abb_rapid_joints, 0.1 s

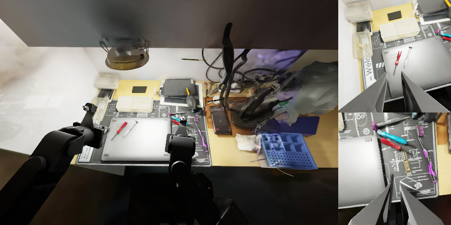R joints 10 -8 38 -104 23 -42 84, 374 -19 69, 35 -5 -94, -14 -99 0, 20. L joints -19 -37 -6 123 30 9 -59, 408 278 133, 58 -13 -81, -26 -97 -3, 30. Torso joints 40. Base. Camera 219 26 594, 50 0 -87, 0 -100 1
T_ROB_R: MoveAbsJ [9.9,-8.1,38.3,-104.2,22.6,-42.2,84.3], vmax, fine, tool0;
T_ROB_R: g_MoveTo 19.8;
T_ROB_L: MoveAbsJ [-19.2,-37.1,-6.4,122.7,29.7,8.7,-58.7], vmax, fine, tool0;
T_ROB_L: g_MoveTo 29.5;
Set_torso [40.0];
Set_base [0.0,0.0,0.0];

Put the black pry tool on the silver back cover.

T_ROB_R: MoveAbsJ [9.8,-8.9,38.0,-101.4,22.7,-43.6,82.7], vmax, fine, tool0;
T_ROB_R: g_MoveTo 19.9;
T_ROB_L: MoveAbsJ [-24.6,-37.2,-2.5,125.0,29.7,10.6,-55.0], vmax, fine, tool0;
